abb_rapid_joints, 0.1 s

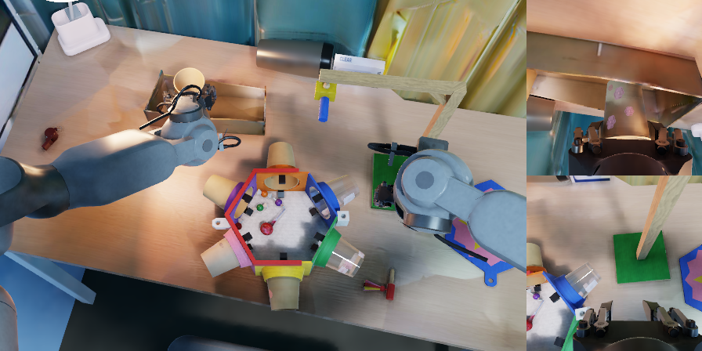R joints 31 41 -81 104 146 -22 60, 515 -187 173, 31 0 -95, -1 -100 0, 45. L joints -7 -59 72 -64 69 3 46, 735 262 105, 73 23 -64, -30 95 0, 63. Camera 120 -13 1089, 40 7 -91, 18 -98 0
T_ROB_R: MoveAbsJ [30.8,41.0,-81.2,103.7,146.3,-21.6,59.5], vmax, fine, tool0;
T_ROB_R: g_MoveTo 44.6;
T_ROB_L: MoveAbsJ [-7.4,-59.2,72.2,-64.4,69.5,3.2,46.3], vmax, fine, tool0;
T_ROB_L: g_MoveTo 63.4;

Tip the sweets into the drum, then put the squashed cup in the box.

T_ROB_R: g_MoveTo 43.8;
T_ROB_L: MoveAbsJ [-6.1,-60.5,72.6,-61.5,69.8,4.0,45.0], vmax, fine, tool0;
T_ROB_L: g_MoveTo 22.3;
